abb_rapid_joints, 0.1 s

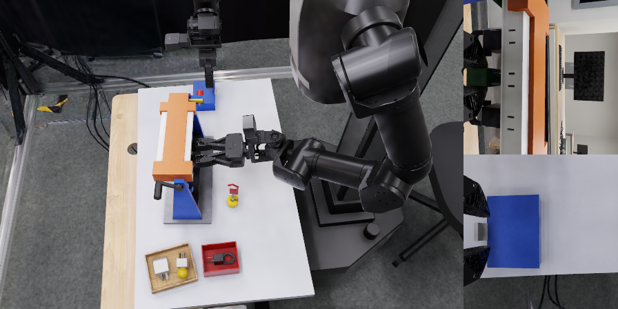R joints -22 -57 50 -102 -121 45 -62, 289 -270 87, 0 0 -100, -7 -100 0, 34. L joints 21 18 -35 -97 4 -19 32, 377 80 194, 99 -11 -13, -11 -99 0, 22. Camera 312 724 1192, -5 -53 -85, -99 10 0
T_ROB_R: MoveAbsJ [-22.3,-57.0,50.3,-101.7,-120.8,45.1,-61.8], vmax, fine, tool0;
T_ROB_R: g_MoveTo 34.1;
T_ROB_L: MoveAbsJ [21.4,18.2,-35.0,-96.7,3.6,-18.7,32.0], vmax, fine, tool0;
T_ROB_L: g_MoveTo 21.7;

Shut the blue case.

T_ROB_R: g_MoveTo 35.2;
T_ROB_L: MoveAbsJ [20.9,17.8,-35.0,-95.1,3.6,-19.8,31.8], vmax, fine, tool0;
T_ROB_L: g_MoveTo 8.9;
